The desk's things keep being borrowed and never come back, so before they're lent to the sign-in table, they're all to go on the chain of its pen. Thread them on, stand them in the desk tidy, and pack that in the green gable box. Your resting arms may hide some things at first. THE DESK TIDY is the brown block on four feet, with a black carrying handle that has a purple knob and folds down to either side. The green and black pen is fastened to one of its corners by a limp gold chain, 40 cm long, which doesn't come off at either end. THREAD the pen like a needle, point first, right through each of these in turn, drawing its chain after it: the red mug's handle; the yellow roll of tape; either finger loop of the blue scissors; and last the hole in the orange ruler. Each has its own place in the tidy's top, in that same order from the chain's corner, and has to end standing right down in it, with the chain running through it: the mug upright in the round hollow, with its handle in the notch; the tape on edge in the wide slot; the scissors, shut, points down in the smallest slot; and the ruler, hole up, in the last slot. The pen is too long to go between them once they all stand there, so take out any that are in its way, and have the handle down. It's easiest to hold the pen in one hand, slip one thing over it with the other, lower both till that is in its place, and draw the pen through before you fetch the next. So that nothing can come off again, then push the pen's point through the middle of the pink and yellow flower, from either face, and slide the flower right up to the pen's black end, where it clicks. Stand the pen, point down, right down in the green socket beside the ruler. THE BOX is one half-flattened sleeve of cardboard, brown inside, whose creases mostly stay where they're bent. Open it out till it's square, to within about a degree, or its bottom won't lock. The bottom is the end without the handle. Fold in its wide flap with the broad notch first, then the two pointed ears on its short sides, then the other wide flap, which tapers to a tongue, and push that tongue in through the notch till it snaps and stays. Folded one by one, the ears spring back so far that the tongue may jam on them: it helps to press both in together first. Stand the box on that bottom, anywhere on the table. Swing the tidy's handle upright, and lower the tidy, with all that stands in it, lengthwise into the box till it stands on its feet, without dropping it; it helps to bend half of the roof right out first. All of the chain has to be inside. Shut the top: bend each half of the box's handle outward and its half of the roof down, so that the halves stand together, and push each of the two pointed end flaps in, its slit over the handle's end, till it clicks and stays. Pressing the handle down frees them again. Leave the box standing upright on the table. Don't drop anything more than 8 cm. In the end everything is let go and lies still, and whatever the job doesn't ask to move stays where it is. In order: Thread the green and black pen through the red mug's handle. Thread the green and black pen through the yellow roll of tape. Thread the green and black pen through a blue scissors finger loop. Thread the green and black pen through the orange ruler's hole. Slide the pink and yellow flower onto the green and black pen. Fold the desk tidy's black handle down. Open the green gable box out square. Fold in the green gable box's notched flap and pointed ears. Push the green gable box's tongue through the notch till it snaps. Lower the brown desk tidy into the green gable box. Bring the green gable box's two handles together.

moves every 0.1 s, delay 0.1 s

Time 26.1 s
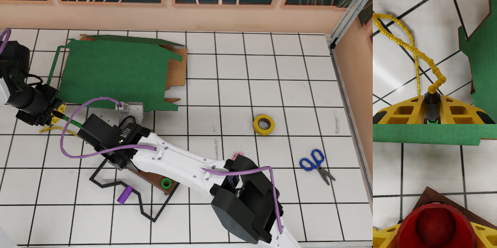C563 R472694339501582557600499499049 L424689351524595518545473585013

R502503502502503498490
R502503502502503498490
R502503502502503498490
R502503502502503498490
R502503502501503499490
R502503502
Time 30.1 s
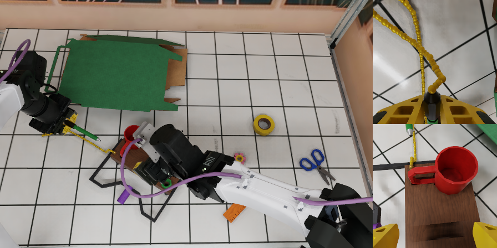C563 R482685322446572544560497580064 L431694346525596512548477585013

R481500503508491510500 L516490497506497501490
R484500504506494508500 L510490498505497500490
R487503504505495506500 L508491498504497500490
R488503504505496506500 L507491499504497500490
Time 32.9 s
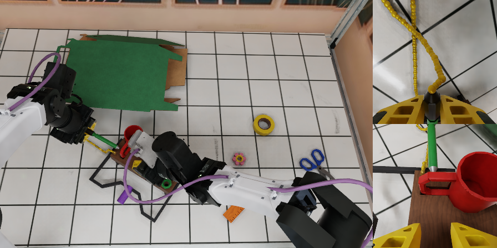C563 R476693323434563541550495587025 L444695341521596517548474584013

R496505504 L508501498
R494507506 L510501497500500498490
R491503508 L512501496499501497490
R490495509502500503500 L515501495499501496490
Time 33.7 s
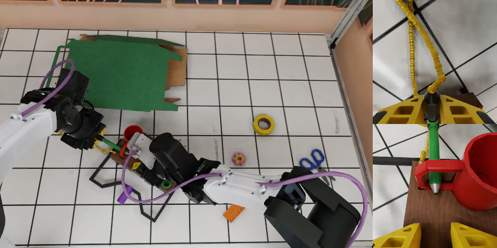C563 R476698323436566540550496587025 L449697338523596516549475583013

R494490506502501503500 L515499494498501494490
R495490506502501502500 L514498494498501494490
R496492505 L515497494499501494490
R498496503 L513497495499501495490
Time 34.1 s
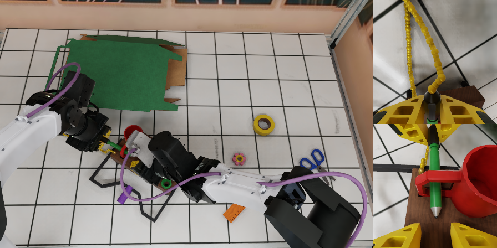C563 R474696324435564540550496587025 L454698337526596514549474583013

L512498495499501495490
L511497495499500495490
L512498495499501495490
L513498494498501495490
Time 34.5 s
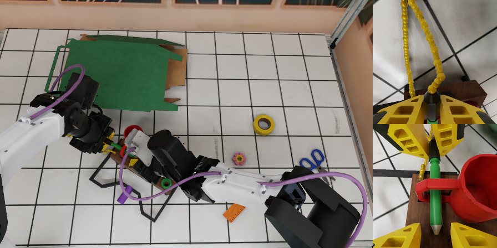C563 R474695324434563541550496587025 L456698336527595514549474583013

L512497495499501495490
L509497496499501495490
L507497497499500496490
L505497498499500496490
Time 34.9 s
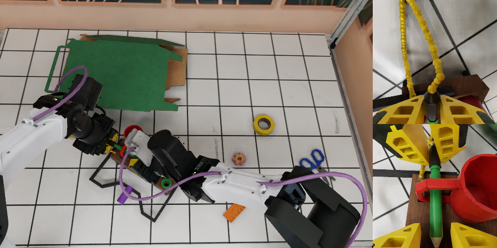C563 R474695324434563541550496587025 L458698334529595513549474583013

L505497498499500497490
L505497498499501497490
L505497498499501497490
L504497499500501497490
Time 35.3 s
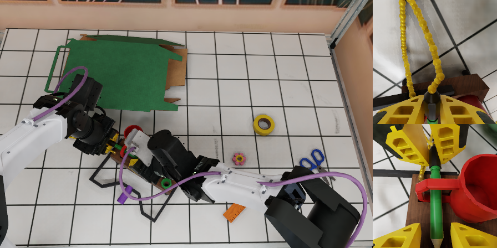C563 R474695324434563541550496587025 L458698334530595512549474583013

L503498499
L502498500
hold
hold
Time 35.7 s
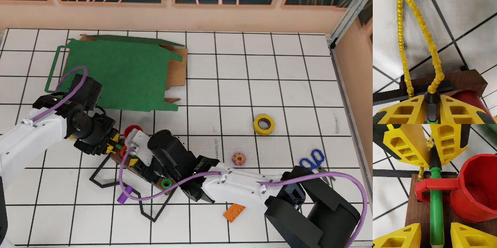C563 R474695325434563541550495587025 L459697334532594512548473583013

hold
hold
R498501501499500500474
R496500503499500499474
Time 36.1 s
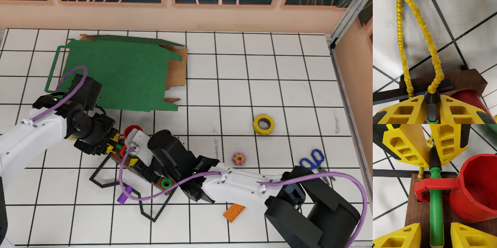C563 R474695325435563541550495586018 L459697334532594512549473583013

R496500503499500499490
R496500502499500500490
R497500501499500500490
R498499501
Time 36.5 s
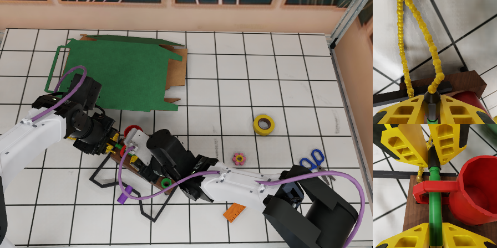C563 R474696325435563541550495586011 L459697334531594512548473583013

R498500501
R498500501
R498499501
R498499501 L502500499
L502500498
L502500498
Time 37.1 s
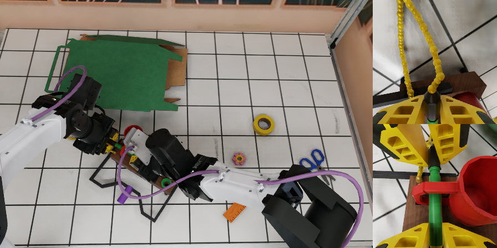C563 R473696325435564541550495586011 L459697335531594513548473583013

L502500498
L502500498
L502500498
L502500498499500499514
L502500498499500499510
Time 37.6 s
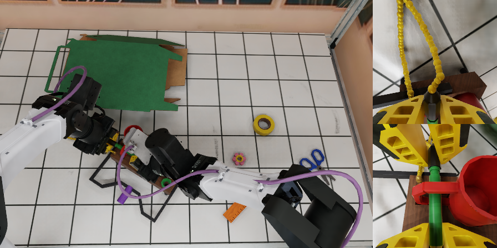C563 R473696325435565541550495586011 L459697335531594513548473583014

L502499498499500499508
R502500499 L495501502
R503500498 L491501503500497503500
R502500498 L491501503500497503500
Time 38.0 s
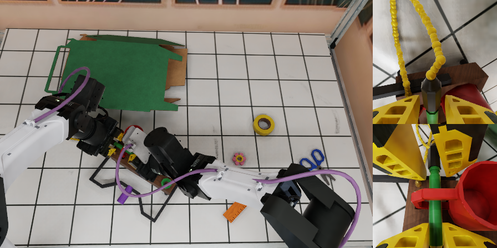C563 R472695326435564541551496586011 L461697333534593511550472582023

R502500498 L488494503500498502500
R502501498 L485487503
R504500497500500499490 L482480503
R506500496500501499490 L483475503
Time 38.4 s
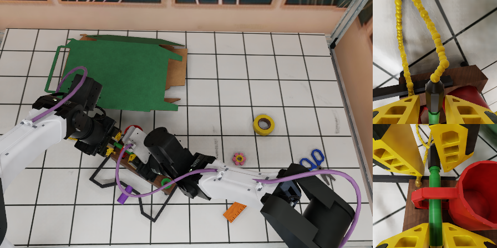C563 R472695326435564541551496586011 L459696333534594511548473584023

R507500495500502498490 L489478504502502502500
R508500494500503498490 L493485503502502502500
R508497494500504499490 L496493501501503502500
R510496494500505499490 L496495501
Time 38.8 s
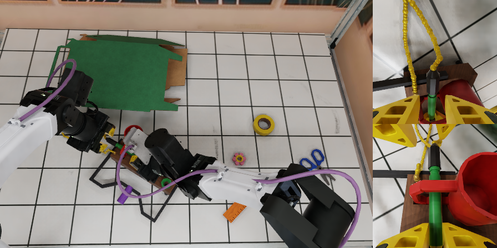C563 R473697326436565541551496586011 L457691334533593513547472584023

R510493493500504499490 L496495502
R509492492501504500490 L496495503
R510493490 L497495504
R512495488 L497496504
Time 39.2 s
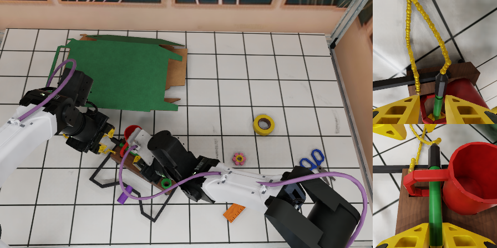C563 R476697325438565543554496584011 L457691333533594511548473583023

R512494489 L498498502
R511492490 L498500501
R510491490
R510491490
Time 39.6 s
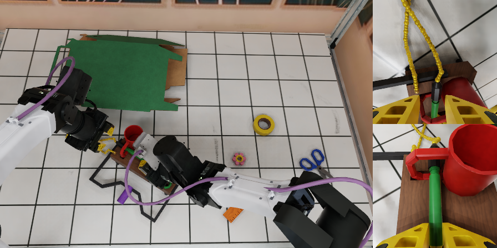C563 R480697323439567544555496583011 L456690334533594512549472582023

R513491489
R516491487
R518491486
R517491487
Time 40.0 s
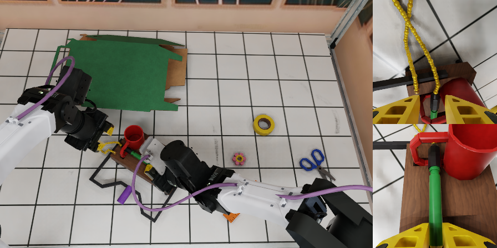C563 R484696319440567543555496583011 L456690334533594512549472582023

R515491490
R510493493
R509494494
R508495494
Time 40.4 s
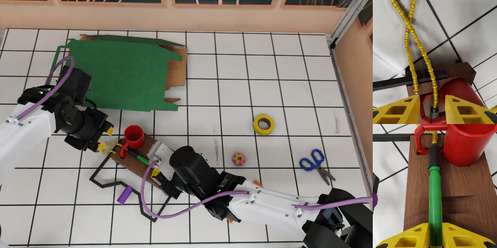C563 R488695316439566544555496583011 L456690334532594512549472582023

R510495494
R510494494
R510495493
R509496492
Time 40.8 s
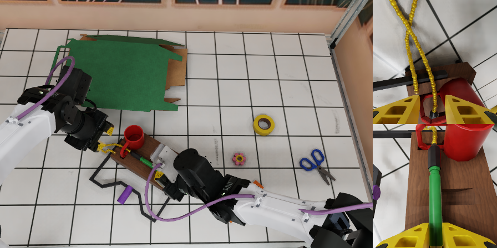C563 R490695315439566544555496583011 L456690334532594512549472582023

R507496494
R505496496
R503497497
R503498497
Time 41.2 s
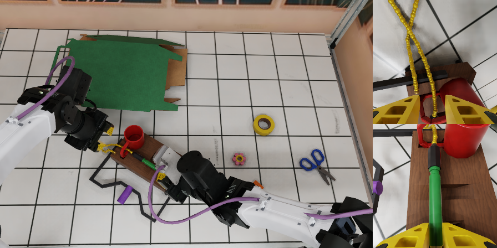C563 R491694313439565544555496583011 L456690334532594512549472582023

R503498497
R503498497
R503498498
R503499499
R502501500
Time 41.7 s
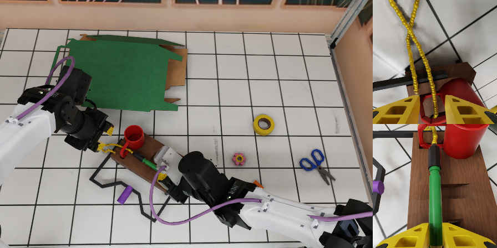C563 R492693313438565545555496583011 L456690334532594512549472582023

R502502499
R502502499
R502502500
hold
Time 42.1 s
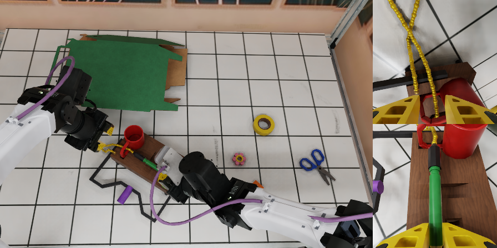C563 R492693313438565545556495583011 L456690334532594512549472582023

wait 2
R506499496500499500490 L503496498503507500505
R511497493501499501490 L505492497507514500505
R518494488502498503490 L507490495510521500500
R522492486503498505490 L508489494512525500500
R525490486504497506490 L509490491513527500500
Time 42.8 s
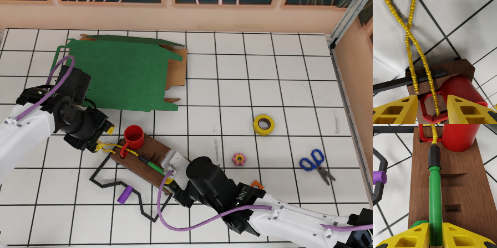C563 R497693310438564546556495583011 L456689334533593514557469576027

R524487486505496507490 L511494490513528500500
R512488491504496506490 L513497488513529500500
R502491495503496504490 L515499487513530500500
R496497499502496502490 L516499487513531499500
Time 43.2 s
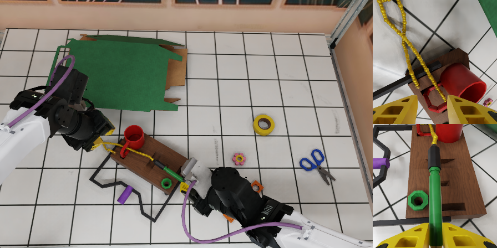C563 R505690306435559549557495582010 L457686334535592518573462557027

R496499499501496501490 L516499488514531499500
R496499499501496501490 L517498489515531499500
R496498500501496501490 L517498489515531499500
R496498500501497501490 L518498489515530499500
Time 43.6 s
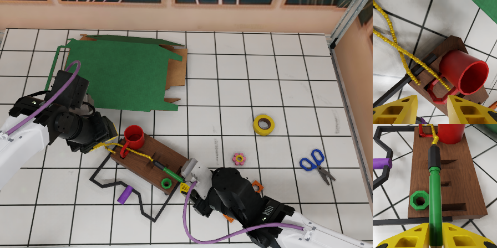C563 R505690306434558548556495583010 L459685332538591519585458532027

R497498501 L517498489515530499500
R497499501 L517499489516530499500
R497499502 L517499489516530499500
R498499502 L517499489517530499500
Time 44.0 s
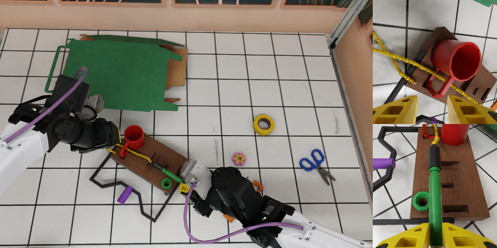C563 R504689305433558546554495584010 L461684330541589521590457505027

R499499501 L518498489517530499500
R499498501 L518498490517530499500
R500498501 L518497490518530499500
L518498490518530499500
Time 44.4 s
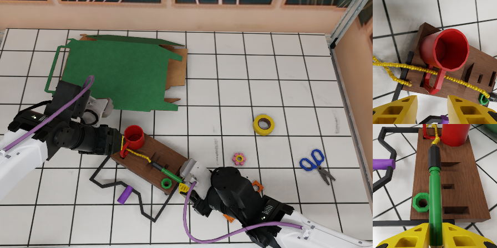C563 R504690305433558546554495584010 L463683328545586523589460477027

L518498489518530500500
L518498490518530500500
L518498489519529500500
L518499489519529499500
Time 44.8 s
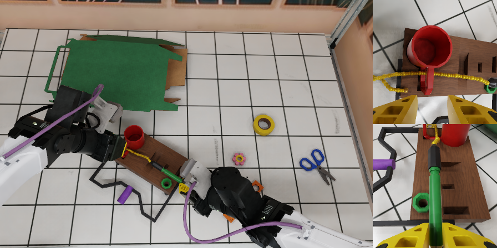C563 R504690306433558546554495584010 L465683327548584525581468451027

L518498489519529499500
L518497490519529499500
L518498490520529499500
L518498489520529500500
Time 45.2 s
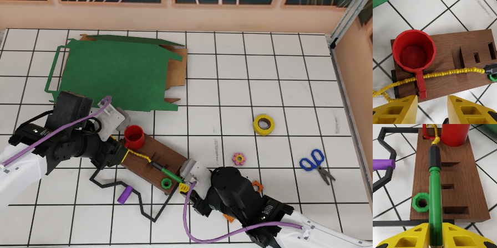C563 R504690306433558546554495584010 L468682325552581526568479430027

L518498488520529500500
L519497489520529500500
L518498489521528499500
L518499488521528499500
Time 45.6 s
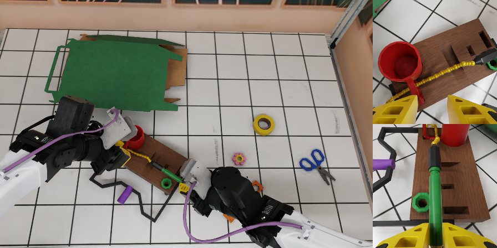C563 R504690306433558546554495584010 L470682324556578527550494414027

L518499488521528499500
L519497489521528499500
L518497489522528499500
L518497488522528500500
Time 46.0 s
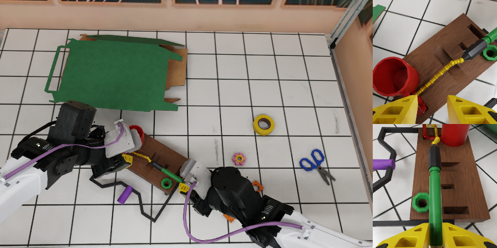C563 R504690306433558546554495584010 L472682322559575528530511405027

L518498487522527500500
L518498487522527500500
L517499487522527499500
L517499488522527499500
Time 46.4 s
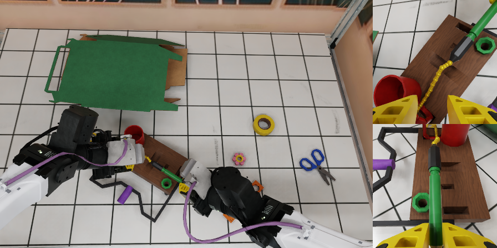C563 R504690306433558546554495584010 L475682321563572529509530405027

L518498487523527499500
L518498487523527499500
L518498486523526499500
L517499487523526499500
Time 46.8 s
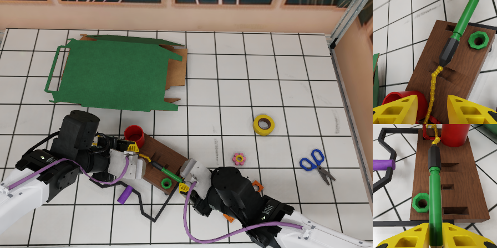C563 R504689306433557547554495584010 L477683319567569529489547412027

L517500486523526500500
L516501487522524499500
L515503487520522499500
L514504487518520498500
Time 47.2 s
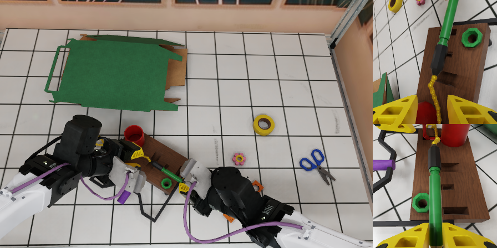C563 R504689306433557547554495584010 L479684318570566528472562427027

L513502488514516498500
L512500489509512497500
L510499490505509497500
L508500490503507496500
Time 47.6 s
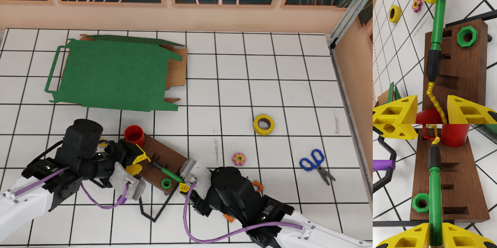C563 R504689306433557547554495584010 L481684317572563529464569437027

L508501489502507496500
L508501489501507496500
L507500491501506497500
L505498494501504498500
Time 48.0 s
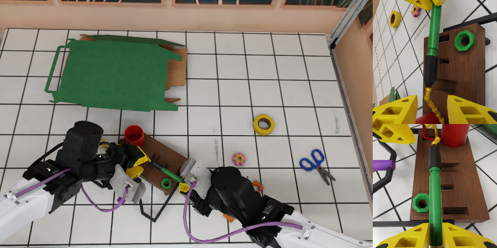C563 R504689306433557547554495584010 L482685316573562527463570439027

L502499497
hold
hold
hold
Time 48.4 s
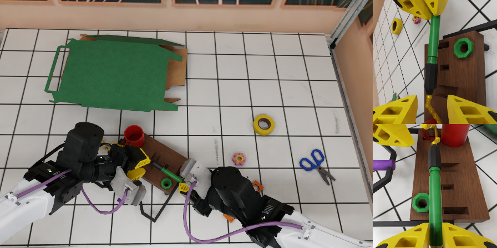C563 R504689306433558546554495584010 L483684315576560525462572442027

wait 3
L506504503501499502500
L510507504502499504500
L510507505502499504500
L509510510501497504500
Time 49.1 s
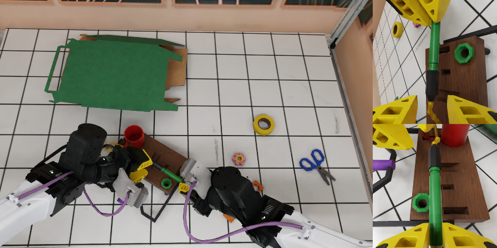C563 R504689306433558546554495584010 L485684313576560524461573444027

L507511513500496503500
L508510513500496503500
L507505513501496502500
L507503513501496501500
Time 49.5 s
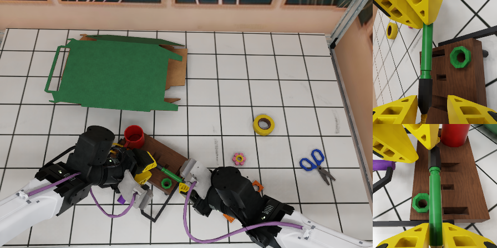C563 R504689306433558546554495584010 L487687313575562524458572444027

L508503514500496501500
L509505514500495501500
L509505514500495501500
L507502513500495500500
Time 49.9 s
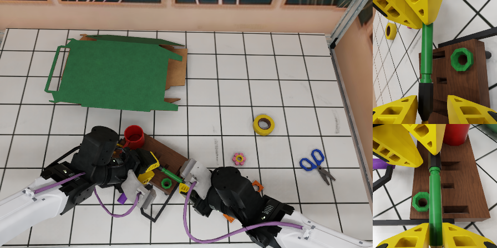C563 R504690305433558546554495584010 L488689314575562524458572445027

L504501512499495500500
L503500512499496500500
L503501511499496501500
L503501511499496501500
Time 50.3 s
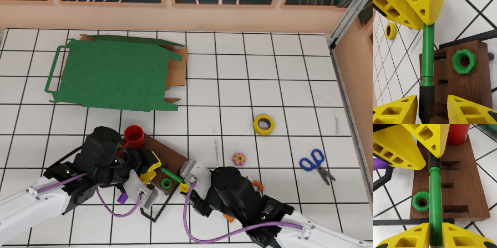C563 R504690305433558546554495584010 L489689314575562524458572445027

L502500511500496501500
L502499509500496500500
L501499506
L501499504
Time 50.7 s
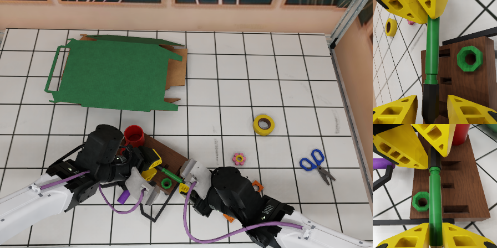C563 R504690305433558546554495584010 L490690316574562526459572443027

L501500502
hold
hold
hold
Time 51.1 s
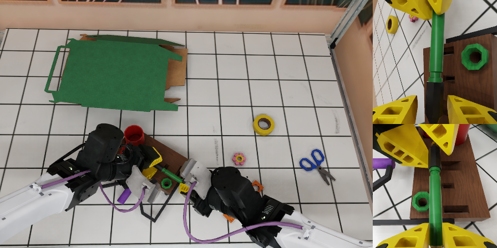C563 R504690305433558546554495584010 L490689317573562527460572443027

hold
L500500499500501500473
L500500499500501500473
L500500499500501500487
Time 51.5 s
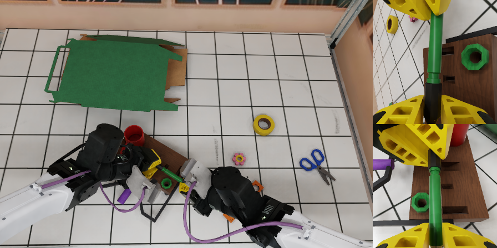C563 R504689306433558547554495584010 L490690317573562527460572443014

L500500499500501500487
L500500499500501500487
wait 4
R499500500500500501518
R499500500500500501518
R499500500500500500515
R501503499
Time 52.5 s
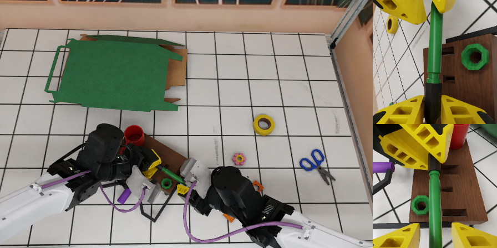C563 R504689306432556547554494584027 L490689317573562527460572443014

R501504498
R501504498
R513496493498500498500
R525488488498499497500
